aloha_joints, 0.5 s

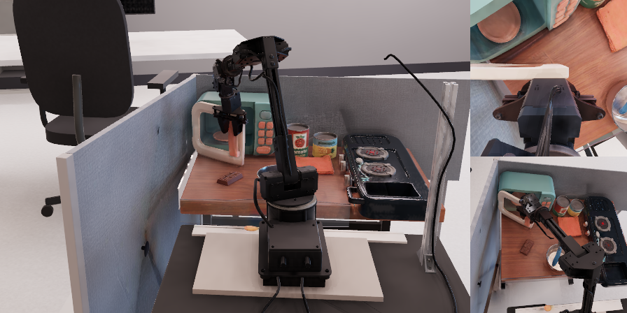R joints 22 27 -9 -11 62 58, 400 129 108, 21 -12 -97, -53 -84 -1, 26. Camera -999 53 566, 93 4 -36, 5 -100 0
[0.382, 0.474, -0.166, -0.200, 1.088, 1.006, 0.51]

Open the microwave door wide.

[0.587, 0.524, -0.260, -0.229, 1.307, 1.767, 0.16]
